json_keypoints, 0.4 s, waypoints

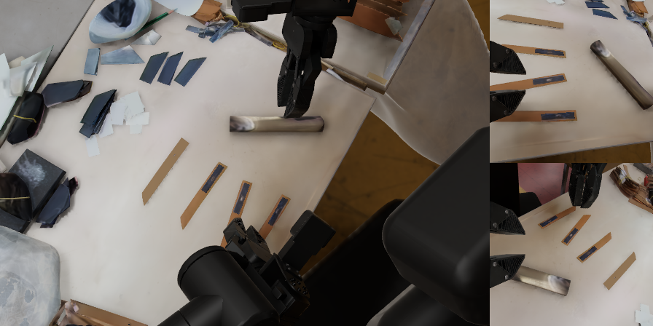R 362 -64 107, -36 51 -78, 80 -25 -54, 26. L 252 114 56, 53 -20 -83, -84 -31 -46, 22. Camera 147 192 1205, 16 -13 -98, -62 -79 0
{"right": {"points": [405.3, -125.2, 200.4, 343.1, -58.1, 119.4, 380.2, -69.7, 94.5]}, "left": {"points": [189.0, 138.1, 154.8, 234.7, 107.8, 46.0, 269.5, 120.6, 65.1]}}

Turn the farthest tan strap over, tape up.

{"right": {"points": [405.5, -125.1, 200.6, 343.1, -57.9, 119.8, 380.5, -69.5, 94.6]}, "left": {"points": [271.1, 148.6, 169.5, 294.4, 124.7, 51.4, 340.5, 140.1, 68.6]}}
